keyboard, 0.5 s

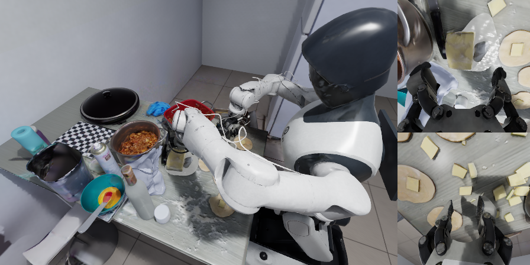R 146 733 669, -24 94 -24, -69 1 72, 48. L -86 672 544, -19 94 27, 97 22 -10, 109. Camera 1045, 0 71 70, 100 0 0

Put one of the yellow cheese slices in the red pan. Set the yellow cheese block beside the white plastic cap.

R> d1 x1 L> a11 f11 s2 k2 e1 x1
